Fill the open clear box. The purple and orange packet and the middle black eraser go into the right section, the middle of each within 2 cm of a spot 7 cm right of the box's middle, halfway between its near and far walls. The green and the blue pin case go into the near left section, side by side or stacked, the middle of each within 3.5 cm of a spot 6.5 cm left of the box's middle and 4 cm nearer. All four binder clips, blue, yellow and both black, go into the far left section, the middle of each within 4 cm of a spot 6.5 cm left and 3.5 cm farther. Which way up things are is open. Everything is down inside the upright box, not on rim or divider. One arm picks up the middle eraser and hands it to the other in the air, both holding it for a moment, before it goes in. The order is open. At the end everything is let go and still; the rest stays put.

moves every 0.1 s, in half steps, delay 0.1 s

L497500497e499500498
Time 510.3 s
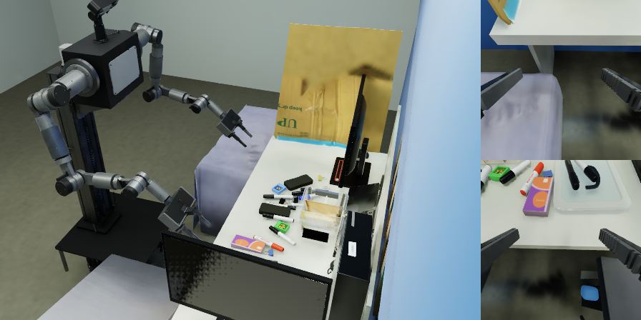C534 R464798571572567480471503404092e341758603 L508812758571567477469501405092e387761803 E500543

R501498496 L485504486499500504500e498500494
R501498496 L472508471501502510500e498502488
L459510458500502513500e498502482
L448508449501502516500e495502478
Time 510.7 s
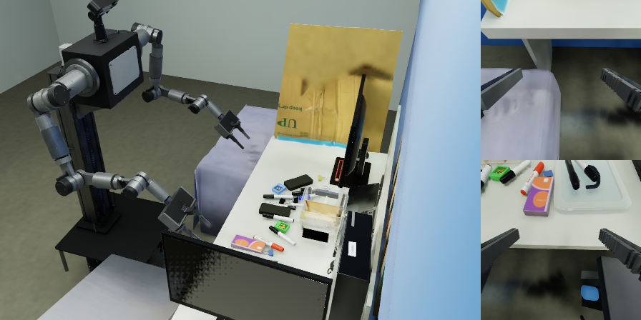C534 R464798571572567480471503404092e341758603 L504813754567570477468500405092e387761801 E500543

L437506442504502520500e497502472
L425504438502502520500e494502468
L419496438502502520500e493502466
L411488440505502523500e494500462
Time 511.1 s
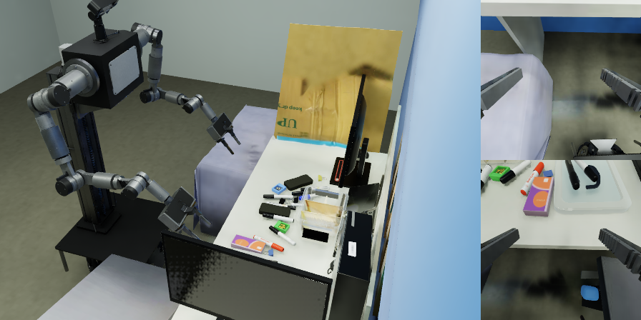C534 R464798571572567480471503404092e341758603 L490814741556580478466498406092e386761795 E500543

L409480445505502523500e495500458
L406472450505502522500e492498456
L401466454507500521500e492496456
L400460465507500521500e494496454
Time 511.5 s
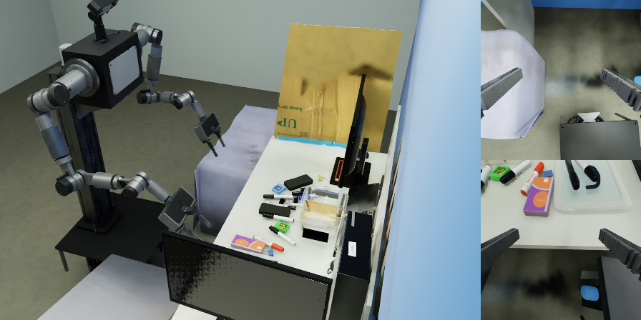C534 R464798571572567480471503404092e341758603 L470809730542589482466497406092e385761786 E500543

L404454474507500521500e494494454
L406452482509498520500e496492455
L412450486507498517500e495492458
L415450498507498515500e492490461
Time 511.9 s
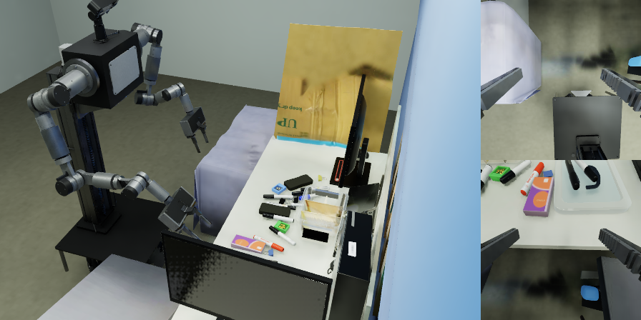C534 R464798571572567480471503404092e341758603 L449799725528595488467498406092e384760776 E500543

L421452502505498515500e492490463
L428454504505498515500e495490464
L437460508506498513500e496490468
L448466508505498509500e496492476
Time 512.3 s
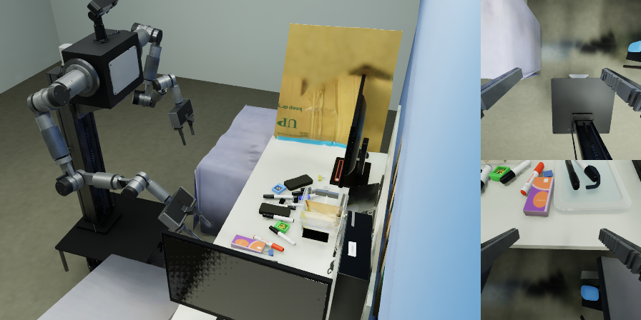C534 R464798571572567480471503404092e341758603 L433788727518598493469499405092e383758768 E500543

L458472507502500508500e496494482
L470480505502500506500e496494487
L482490504e498496492
L494498500e497498499
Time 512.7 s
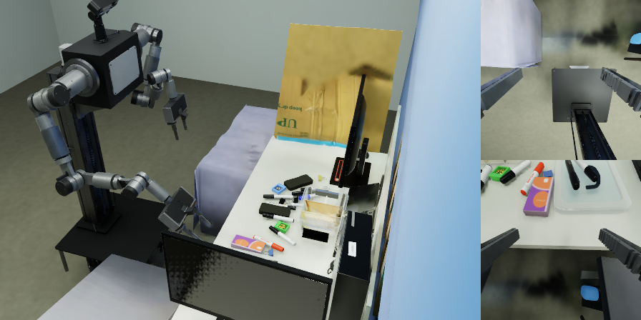C534 R464798571572567480471503404092e341758603 L425783728514599496470500405092e382756764 E500543

hold
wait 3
R498502507e501500502
R494508527502496506500e501500508
R488516554506494511500e504502513
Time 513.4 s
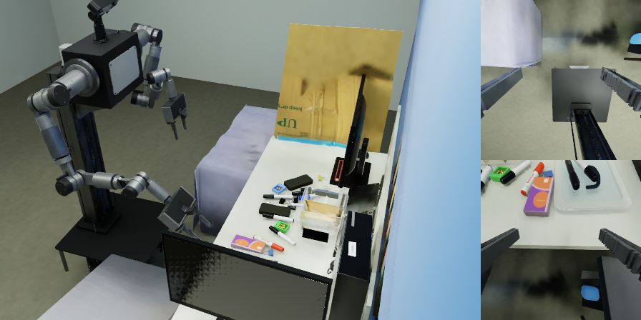C534 R464798572571567481471503404092e341758604 L425782728514599496470500405092e382756764 E500543

R480522580507492515500e503502522
R469524600507488521500e503504530
R459522614507488523500e505504536
R447520622508488525500e503504541
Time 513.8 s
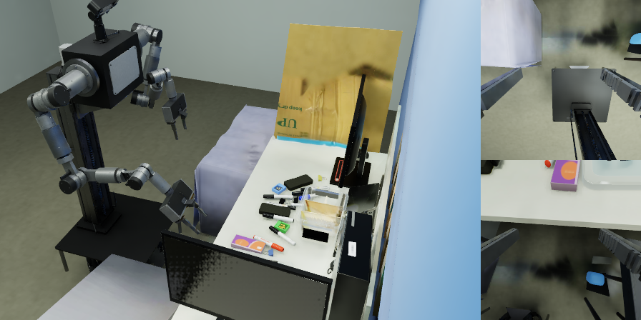C534 R458803590563577489477505403092e342759609 L425782728514599496470500405092e382756764 E500543

R436516628509488529500e504502545
R426508629507490529500e505500547
R414500626505490530500e501500550
R406490620503490530500e502498552
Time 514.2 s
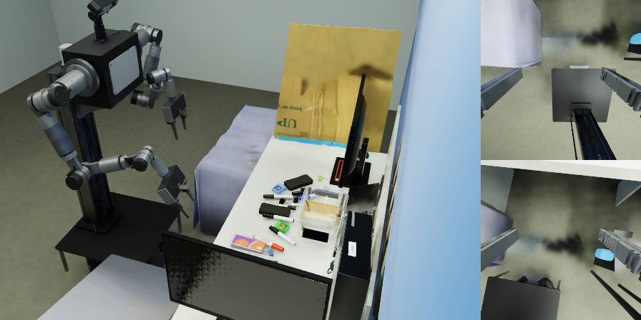C534 R443805618545589498484506401092e342759619 L425782728514599496470500405092e382756764 E500543

R401480612503492528500e502496552
R400472601503496528500e501494550
R397466592500498527500e501492550
R399462579499498523500e499492549
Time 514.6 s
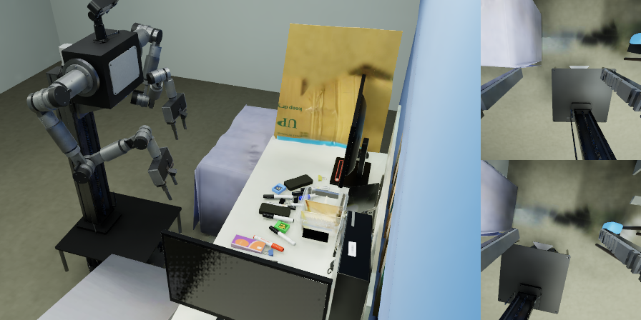C534 R422801641525597502488505401092e343758629 L425782728514599496470500405092e382756764 E500543

R404458567498500521500e498492545
R411458556500500519500e501490542
R419460549499500517500e499490536
R429464540499502515500e502490531
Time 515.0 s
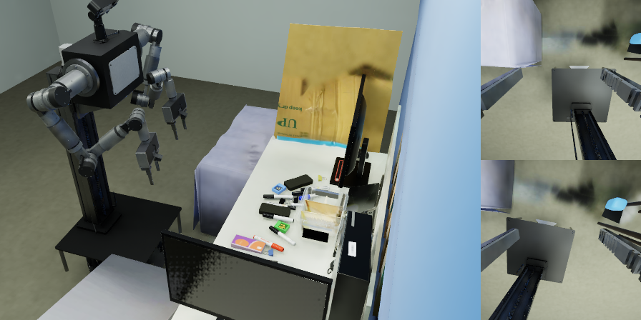C534 R401792655509600501488502401092e342757639 L425782728514599496470500405092e382756764 E500543

R444470528499502511500e500492525
R460478519501502508500e499494517
R476486512e501496510
R491494505e499498504
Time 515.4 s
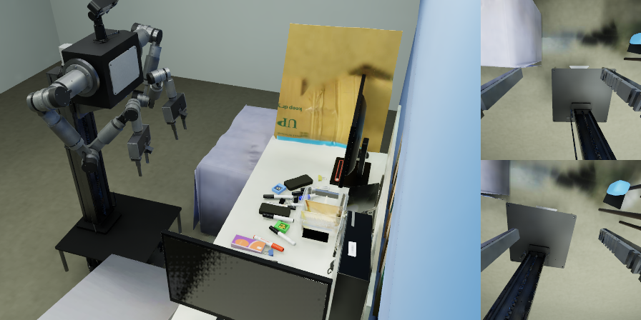C534 R390786660501600500486500401092e342755643 L425782728514599496470500405092e382756764 E500543

hold
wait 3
B505499498
B510499496
B515498496
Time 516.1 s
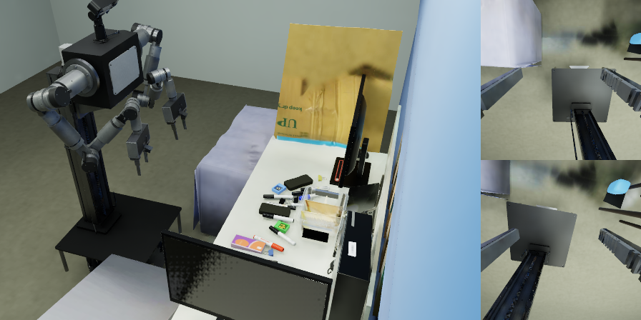C534 R390786660501600500486500401092e343755644 L425782728514599496470500405092e383756764 E500543

B518497495
B518497495
B518497495
B518497496
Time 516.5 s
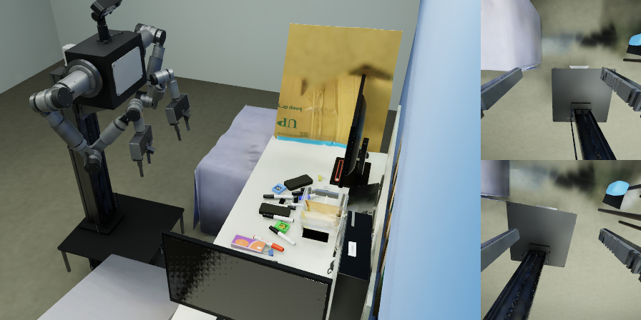C534 R393786658501600500485500401092e346755642 L430782725514599496469500405092e387756761 E500543

B518497496
B518497496
B518497495
B518497495
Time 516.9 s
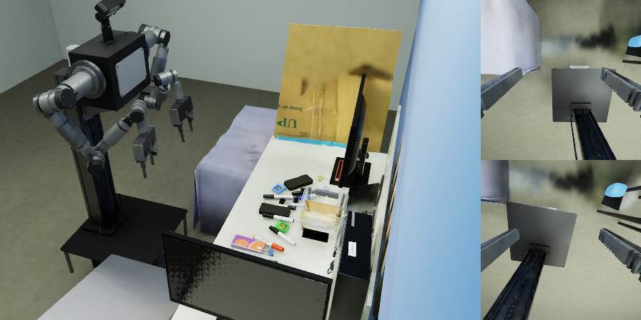C534 R398786655501600500484500401092e350755639 L434782722514599496468500405092e392756759 E500543

B518497495
B518497495
B518497496
B518497496
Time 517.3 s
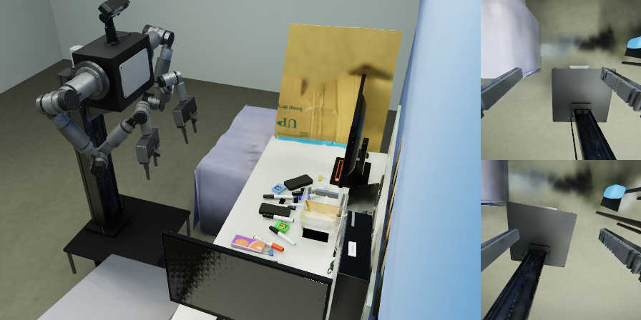C534 R402786653501600500483500401092e354755637 L439782719514599496467500406092e397756756 E500543

B518497496
B518497495
B518497495
B519497495
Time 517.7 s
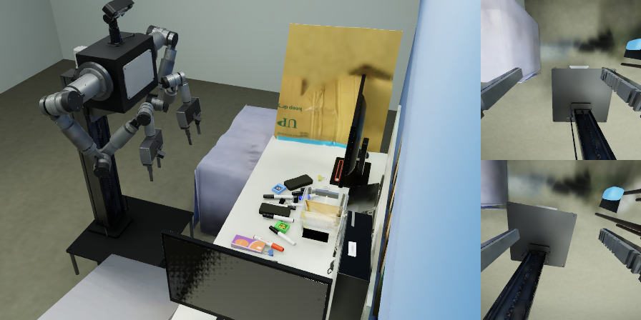C534 R406786650501600500482500402092e358755635 L444782716514599496466500406092e402756753 E500543

B519497495
B519497496
B518497495
B518497495
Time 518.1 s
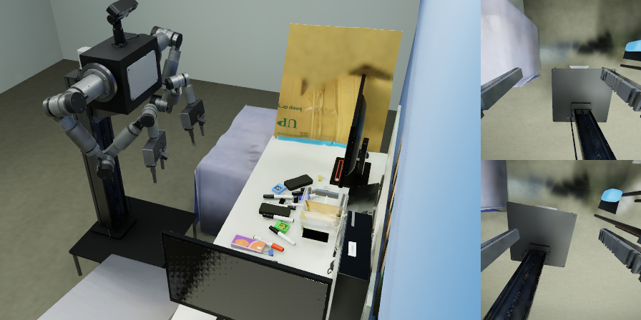C534 R410786647501600500481500402092e362755632 L448782713514599495465500406092e407756750 E500543

B518497495
B518497495
B518497496
B518497496
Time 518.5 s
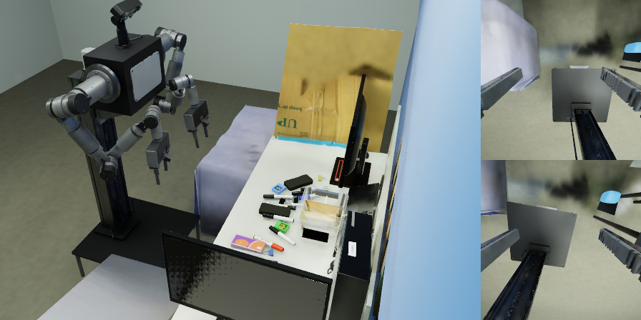C534 R414786644501600500480500402092e365755630 L453782710513599495464500407092e412756747 E500543

B518497496
B518498495
B518498495
B518497495
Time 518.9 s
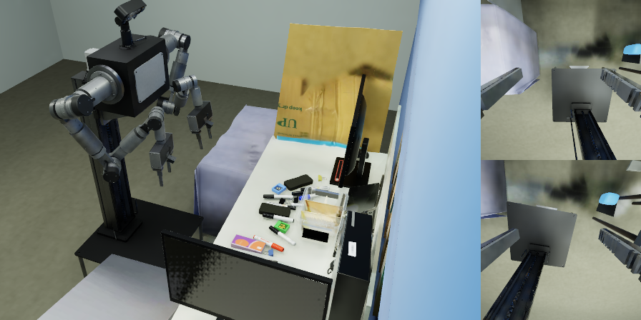C534 R418786641501600500480500402092e369755627 L457782706513599495464500407092e417756745 E500543

B518497496
B518497496
B518497496
B519497495
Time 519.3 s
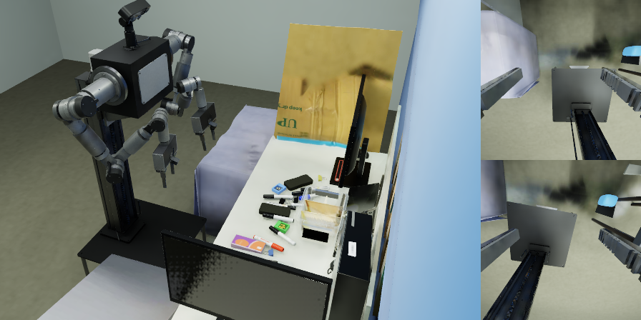C534 R422786638501600500479500402092e373755625 L462782703513599495463500407092e422756742 E500543

B519497495
B519497495
B518497495
B518497495
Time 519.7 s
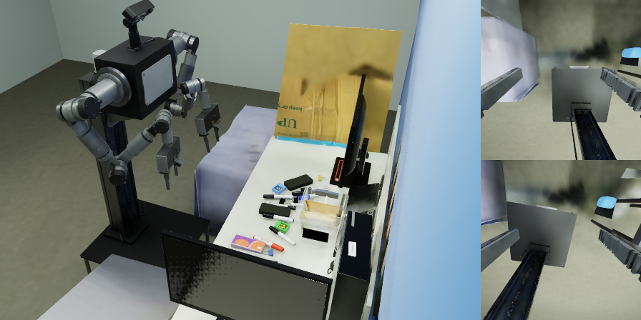C534 R426786635501600500478500402092e377755622 L466782700513599495462500408092e427756739 E500543

B518497495
B518497496
B518497496
B518497496
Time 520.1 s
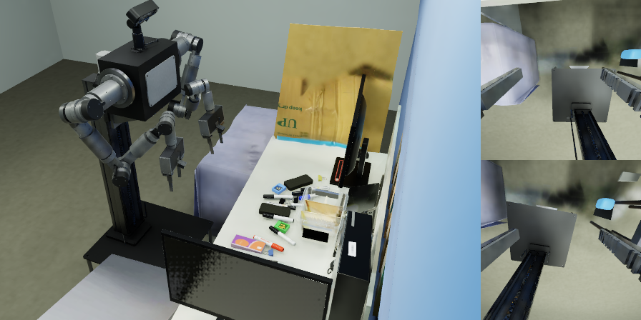C534 R429786632501600500477500403092e381755620 L471782696513599495461500408092e432756736 E500543

B518497495
B518497495
B518497495
B518498495
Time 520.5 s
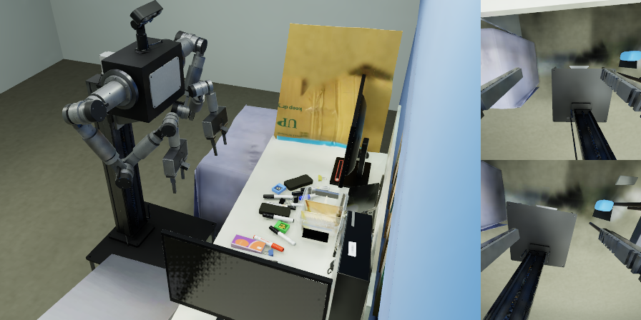C534 R433786629501600500476500403092e384755617 L475782693513599495460500408092e436756733 E500543

B518498496
B518498496
B519497496
B519497495
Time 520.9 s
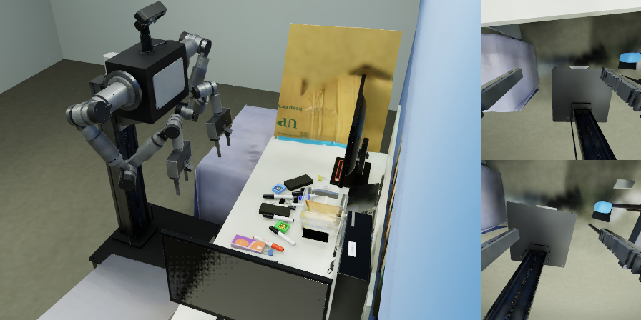C534 R437786626501600500475500403092e388755615 L480782690513599495459500409092e441756730 E500543

B519497495
B518497495
B518497495
B518497496
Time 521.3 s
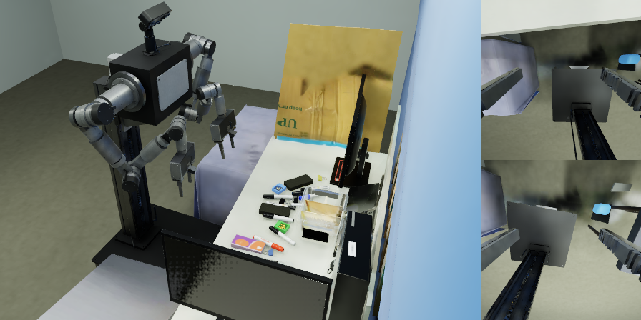C534 R441786623501600500474500403092e392755612 L484782686513599494459500409092e446756727 E500543

B518497496
B518497496
B518497495
B518497495
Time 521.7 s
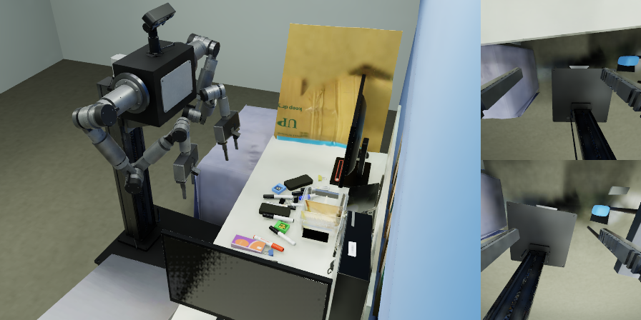C534 R445786620501600500473500404092e395755609 L488782683513599494458500409092e451756723 E500543

B518497495
B518497495
B518497495
B519497496
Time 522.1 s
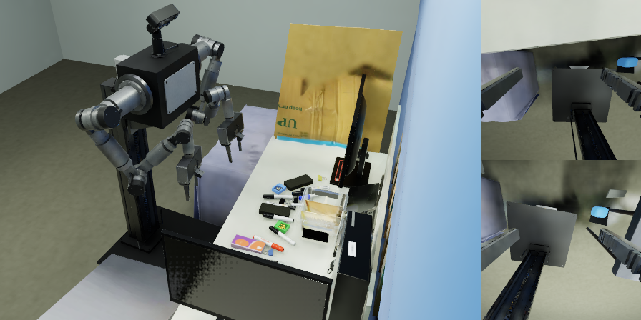C534 R448786617501600500472500404092e399755607 L493782679513599494457500410092e455756720 E500543

B519497496
B519497496
B518497495
B518498495
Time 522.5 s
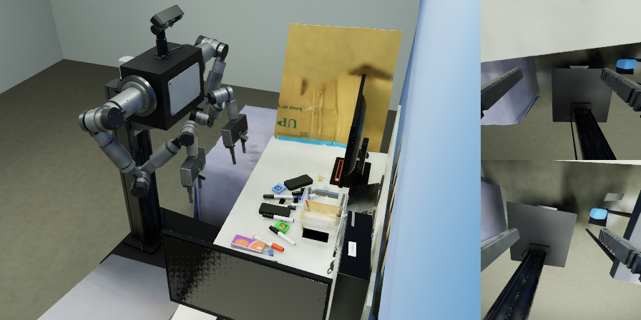C534 R452786614501600500472500404092e403755604 L497782675513599494456500410092e460756717 E500543

B518498495
B518498495
B518497496
B518497496
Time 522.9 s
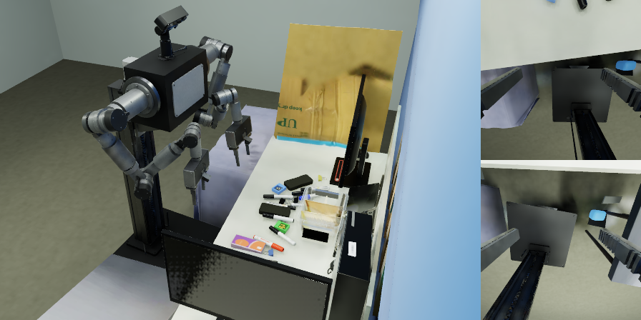C534 R456786610501600500471500404092e406755601 L501782672513599494455500411092e465756714 E500543

B518497495
B518497495
B518497495
B518497495
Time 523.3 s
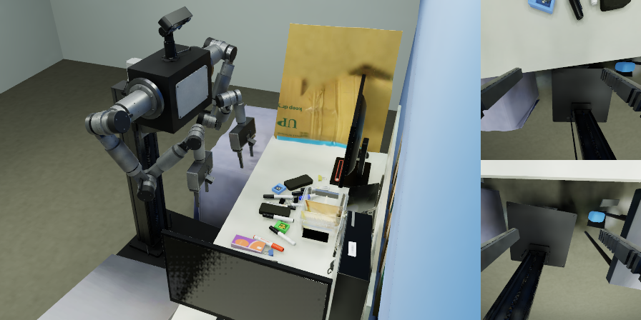C534 R459786607501600500470500405092e410755598 L505782668513599494454500411092e469756710 E500543

B519497496
B519497496
B519497495
B518497495
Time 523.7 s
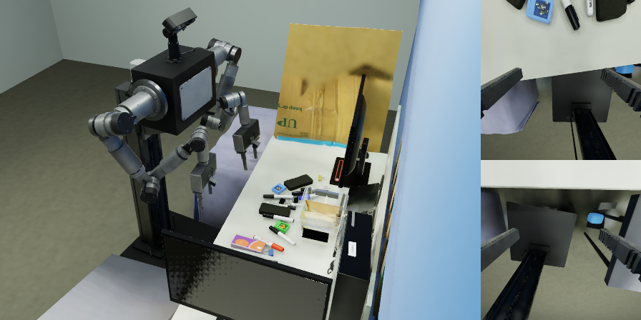C534 R463786604501600500469500405092e413755595 L510782664513599494454500411092e474756707 E500543

B518497495
B518498495
B518498496
B518498496
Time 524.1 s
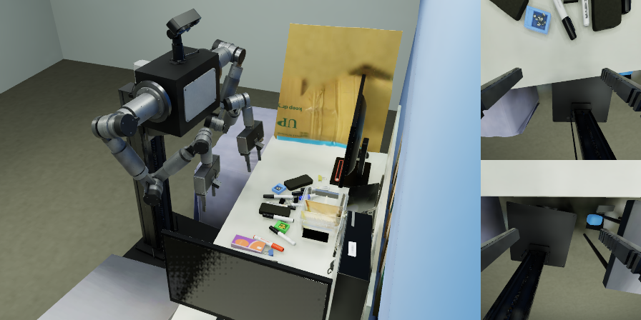C534 R467786601501600500468500405092e417755593 L514782660513599494453500412092e478756703 E500543

B518497496
B518497495
B518497495
B518497495
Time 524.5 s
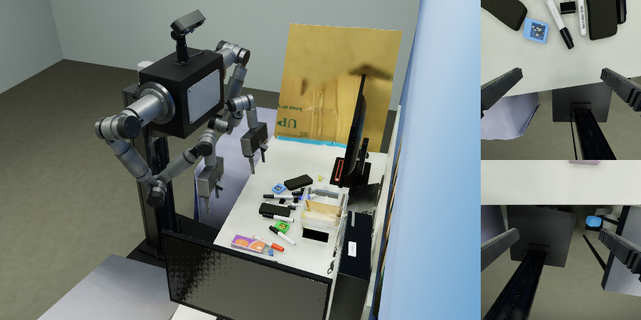C534 R470786597501600500467500405092e420755590 L518782657513599493452500412092e483756700 E500543

B518497495
B519497495
B519497496
B519497496
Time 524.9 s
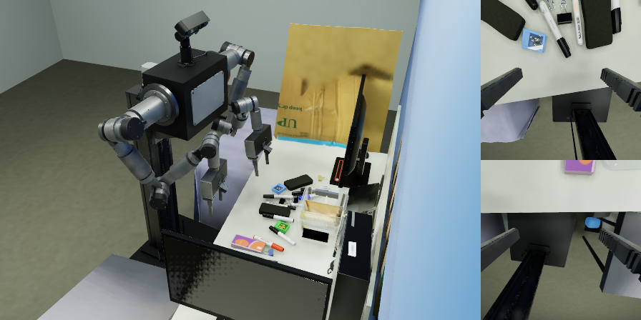C534 R474786594501600500466500406092e424755587 L522782653513599493451500413092e487756696 E500543

B518497495
B518497495
B518498495
B518498496
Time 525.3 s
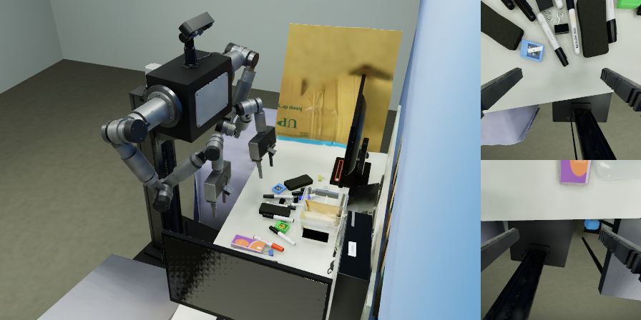C534 R477786590501600500466500406092e427755584 L526782649513599493450500413092e492756693 E500543

B518498496
B518497495
B518497495
B518497495
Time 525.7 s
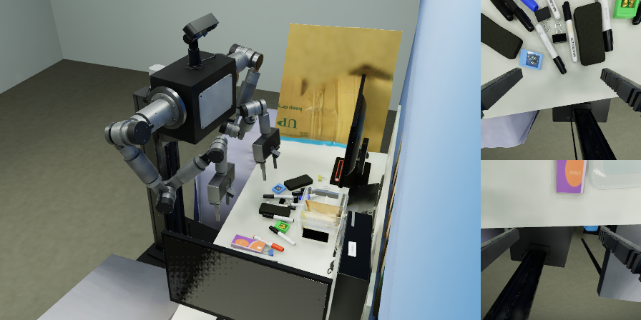C534 R481786587501600500465500406092e431755581 L530782645513599493450500414092e496756689 E500543

B519497496
B519497496
B519497495
B518497495
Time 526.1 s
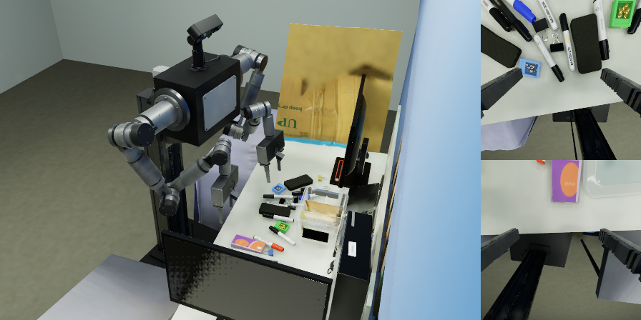C534 R484786583501600500464500407092e434755578 L534782641512599493449500414092e500756686 E500543

B518497495
B518497495
B518498496
B518498496
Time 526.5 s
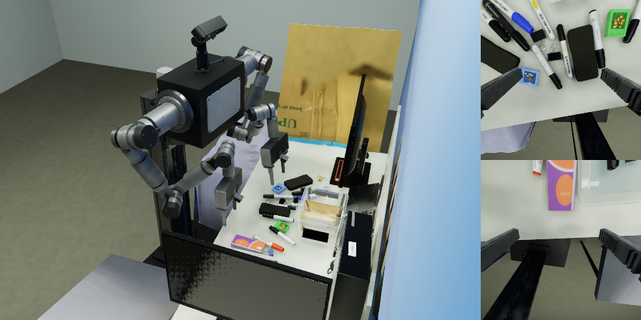C534 R487786580501600500463500407092e437755575 L538782637512599493448500415092e505756682 E500543

B513498497
B508499498
hold
hold
